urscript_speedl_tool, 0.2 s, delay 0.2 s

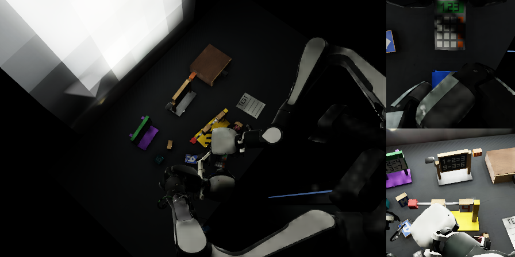R 111 964 198, -11 86 -50, -97 1 24, 45, tips -48 -106 67, -48 -36 73, -30 -74 2, -42 -74 -12, -52 -71 -29. L 82 962 82, 3 98 18, 97 1 -25, 45, tips 9 -104 79, 10 -34 81, 18 -73 14, 36 -72 6, 55 -70 -2. Camera 1011, 0 96 29, 100 0 0

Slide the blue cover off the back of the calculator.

speedl(in_tool([-0.025, -0.002, 0.024, 0.01, -0.01, 0.01]), a=5) # right
rq_move(255) # right
set_thumb([0.000, 0.000, 0.000]) # right
set_index([0.000, 0.000, 0.000]) # right
set_middle([0.000, 0.000, 0.000]) # right
set_ring([0.000, 0.000, 0.000]) # right
set_little([0.000, 0.000, 0.000]) # right
speedl(in_tool([-0.006, 0.001, 0.026, 0.01, 0.00, 0.01]), a=5) # left
rq_move(255) # left
set_thumb([0.000, 0.000, 0.000]) # left
set_index([0.000, 0.000, 0.000]) # left
set_middle([0.000, 0.000, 0.000]) # left
set_ring([0.000, 0.000, 0.000]) # left
set_little([0.000, 0.000, 0.000]) # left
